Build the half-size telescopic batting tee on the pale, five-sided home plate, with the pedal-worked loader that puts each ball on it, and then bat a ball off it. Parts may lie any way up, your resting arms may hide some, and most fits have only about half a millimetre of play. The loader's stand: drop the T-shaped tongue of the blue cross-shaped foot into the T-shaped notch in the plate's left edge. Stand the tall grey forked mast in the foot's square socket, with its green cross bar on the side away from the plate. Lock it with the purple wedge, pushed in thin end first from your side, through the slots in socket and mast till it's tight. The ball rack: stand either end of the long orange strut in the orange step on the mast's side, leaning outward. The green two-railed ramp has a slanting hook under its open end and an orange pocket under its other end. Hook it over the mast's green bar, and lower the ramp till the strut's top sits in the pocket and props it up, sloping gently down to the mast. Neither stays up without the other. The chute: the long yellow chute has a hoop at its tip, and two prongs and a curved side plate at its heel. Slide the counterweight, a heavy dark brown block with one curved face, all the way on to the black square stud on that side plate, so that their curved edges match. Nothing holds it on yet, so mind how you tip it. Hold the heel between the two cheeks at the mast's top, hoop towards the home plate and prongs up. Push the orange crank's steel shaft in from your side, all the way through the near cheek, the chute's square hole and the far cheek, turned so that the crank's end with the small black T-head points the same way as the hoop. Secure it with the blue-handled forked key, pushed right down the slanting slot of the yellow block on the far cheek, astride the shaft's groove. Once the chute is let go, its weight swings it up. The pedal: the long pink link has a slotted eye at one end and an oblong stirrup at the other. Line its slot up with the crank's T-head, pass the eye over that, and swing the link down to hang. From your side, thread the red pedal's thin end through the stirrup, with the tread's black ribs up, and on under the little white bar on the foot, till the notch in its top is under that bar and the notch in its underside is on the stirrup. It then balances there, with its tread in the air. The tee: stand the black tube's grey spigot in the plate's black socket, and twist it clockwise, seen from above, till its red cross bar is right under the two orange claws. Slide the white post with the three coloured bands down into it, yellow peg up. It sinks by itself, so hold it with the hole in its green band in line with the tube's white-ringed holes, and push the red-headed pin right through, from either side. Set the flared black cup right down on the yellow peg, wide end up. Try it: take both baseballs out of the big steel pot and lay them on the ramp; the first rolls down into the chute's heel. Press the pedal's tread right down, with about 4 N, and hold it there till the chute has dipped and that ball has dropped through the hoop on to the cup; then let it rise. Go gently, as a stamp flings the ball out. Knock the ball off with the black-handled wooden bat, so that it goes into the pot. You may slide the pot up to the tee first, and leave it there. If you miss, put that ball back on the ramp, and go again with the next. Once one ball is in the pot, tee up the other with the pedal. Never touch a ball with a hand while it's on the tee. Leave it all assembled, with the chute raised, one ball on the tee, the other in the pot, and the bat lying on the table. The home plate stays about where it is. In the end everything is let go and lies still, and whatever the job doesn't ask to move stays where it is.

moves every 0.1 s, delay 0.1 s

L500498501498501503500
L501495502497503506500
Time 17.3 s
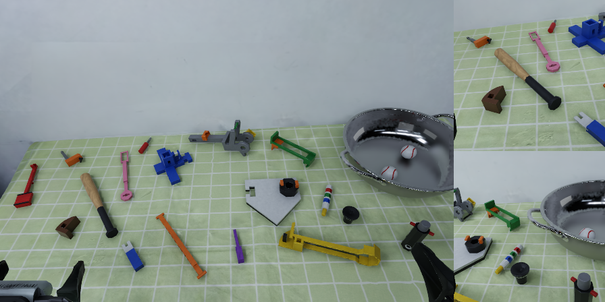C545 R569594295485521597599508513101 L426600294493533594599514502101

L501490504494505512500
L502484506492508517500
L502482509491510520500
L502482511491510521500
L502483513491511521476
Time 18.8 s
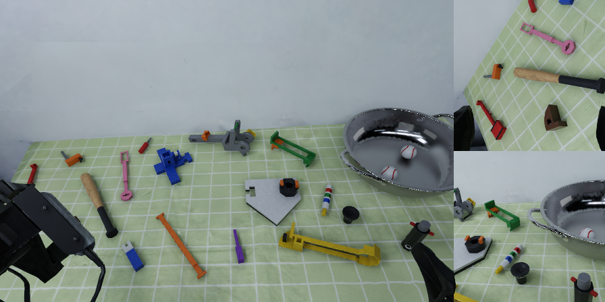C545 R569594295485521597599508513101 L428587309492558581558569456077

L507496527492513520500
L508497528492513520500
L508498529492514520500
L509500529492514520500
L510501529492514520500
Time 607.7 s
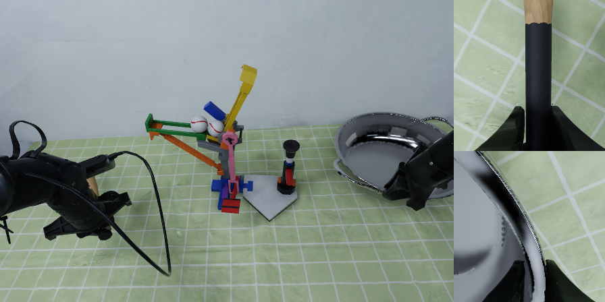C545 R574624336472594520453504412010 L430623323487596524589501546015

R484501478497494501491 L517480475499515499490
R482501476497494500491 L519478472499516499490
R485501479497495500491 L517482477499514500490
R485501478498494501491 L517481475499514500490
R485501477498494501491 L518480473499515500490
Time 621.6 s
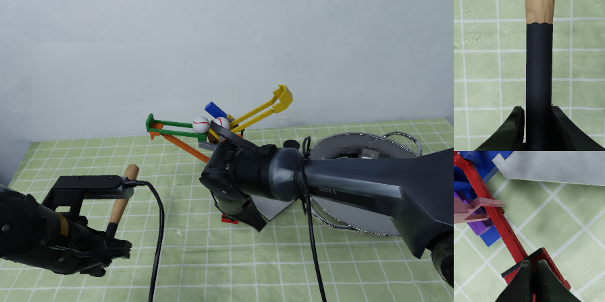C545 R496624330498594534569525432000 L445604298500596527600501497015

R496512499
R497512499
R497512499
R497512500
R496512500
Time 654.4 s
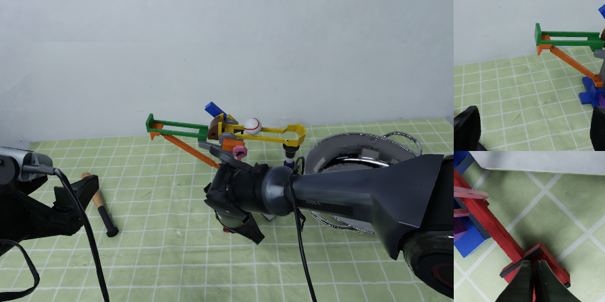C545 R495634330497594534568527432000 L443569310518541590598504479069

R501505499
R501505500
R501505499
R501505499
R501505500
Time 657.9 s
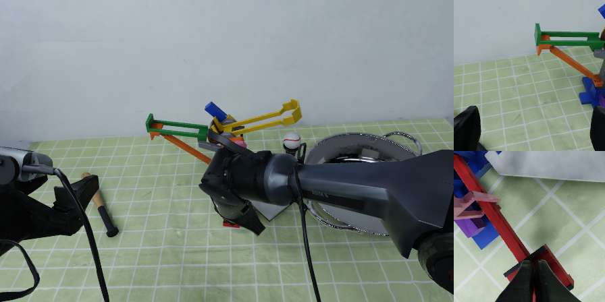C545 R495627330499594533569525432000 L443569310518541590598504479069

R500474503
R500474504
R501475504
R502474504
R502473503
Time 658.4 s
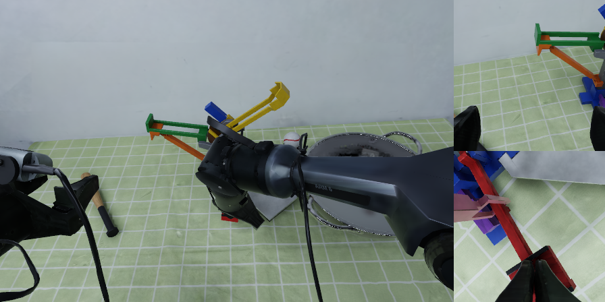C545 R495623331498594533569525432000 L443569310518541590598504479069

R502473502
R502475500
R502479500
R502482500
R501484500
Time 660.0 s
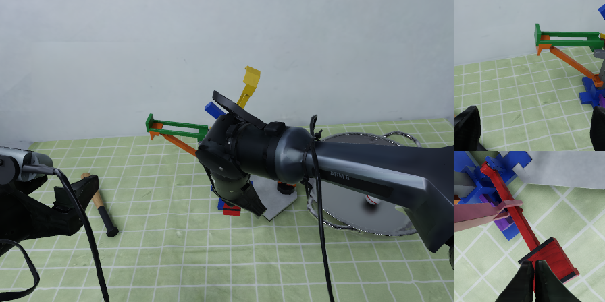C545 R495614331497594534568526432000 L443569310518541590598504479069

R512490473501497501500
R523483475503492503500
R531477482505487505500
R534477487507485506500
R535479489507486506500
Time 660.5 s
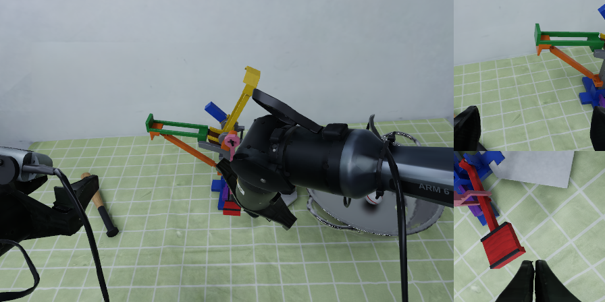C545 R503608322493594534572528437000 L443569310518541590598504479069

R530484490506488506500
R529487489506489506540
R531488487507489507540
R533488486508490507540
R521493491506493505539
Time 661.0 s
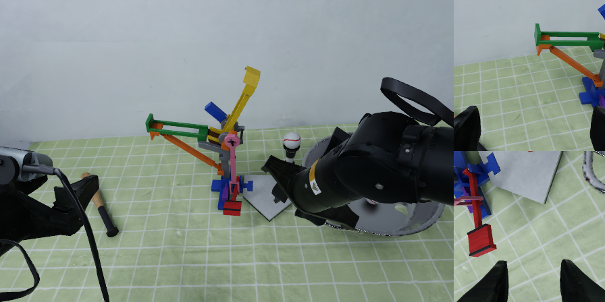C545 R520599316478589540579541454038 L443569310518541590598504479069

R522493492507495506525
R527493490508496507510
R534491488510496508500
R523494492508497506500
R523492494509500506500
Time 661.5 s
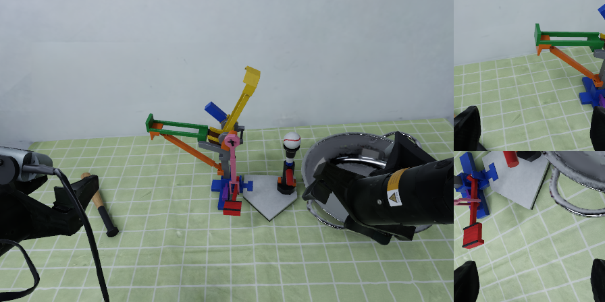C545 R532595311469583546578550462070 L443569310518541590598504479069

R528490495510503506500
R535488494512504507500
R536486494511505505500
R536483494510506504500
R536481494509508503500
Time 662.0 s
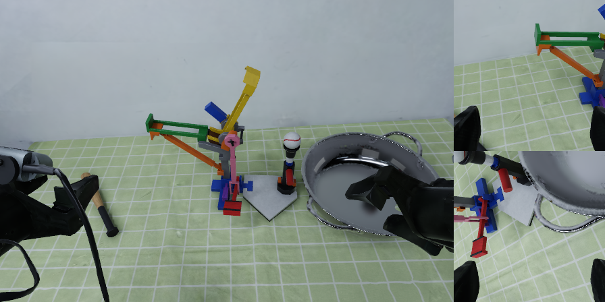C545 R545590308464573558572561467070 L443569310518541590598504479069

R524489495506505501500
R519492491502503499500
R519492489500503497500
R519491488499503497500
R516490491500503497500
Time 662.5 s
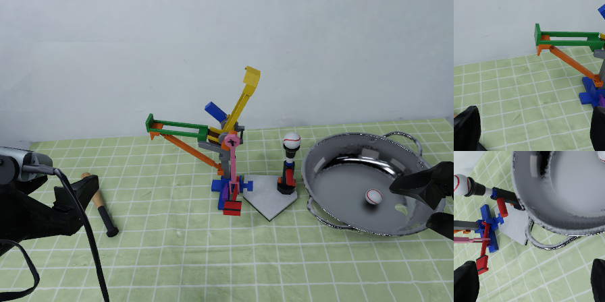C545 R557584305469568567568565466070 L443569310518541590598504479069

R513491493500502498500
R509494496
R507495496500501499500
R505495496500501498500
R505495496
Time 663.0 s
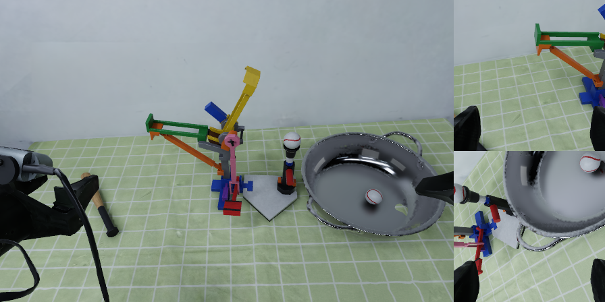C545 R562580301473569568569563464070 L443569310518541590598504479069

R507496496499501498500
R508497496498501497500
R507497496499501497500
R504497498
R503498500
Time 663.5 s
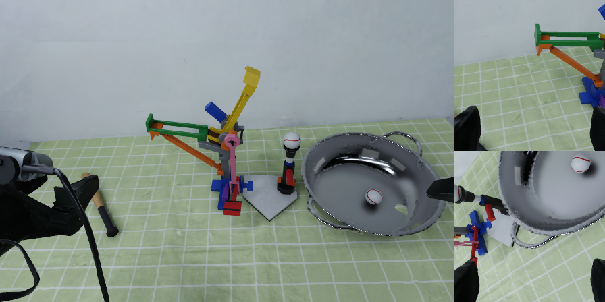C545 R564579298475570567570561462070 L443569310518541590598504479069

R503499501
R502499502
R502500502
R502500502
R502499502
R502499502
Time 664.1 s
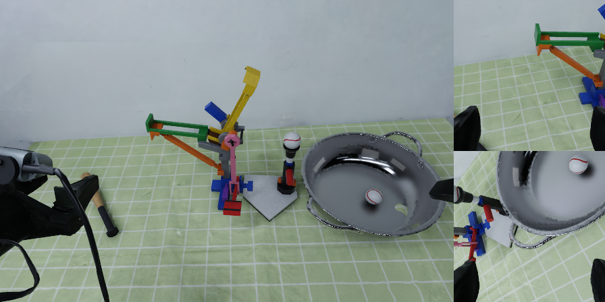C545 R565579298476571567570560462070 L443569310518541590598504479069

R501499502
hold
hold
hold
hold
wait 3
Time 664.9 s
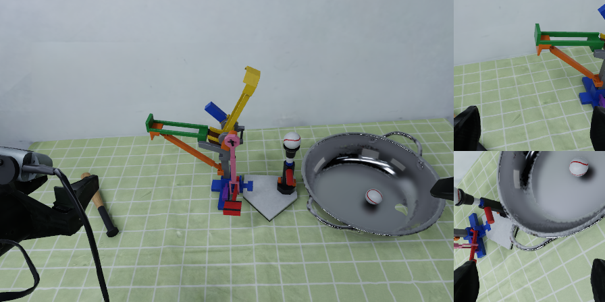C545 R565578298477570567570560462070 L443569310518541590598504479069

hold
hold
hold
hold
hold
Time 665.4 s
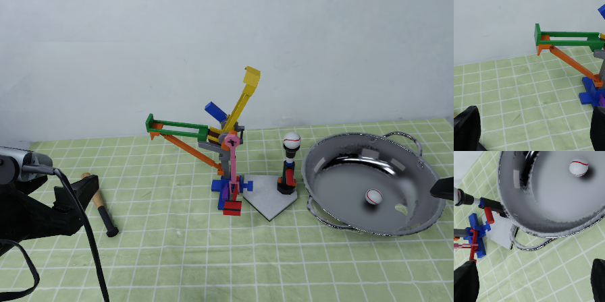C545 R565578298477570567570560462070 L443569310518541590598504479069

hold
hold
hold
hold
hold
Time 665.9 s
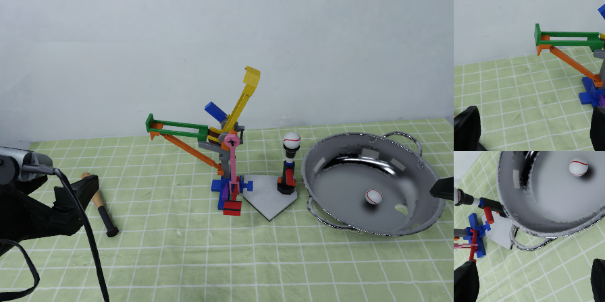C545 R565578299477570567570560462070 L443569310518541590598504479069

done
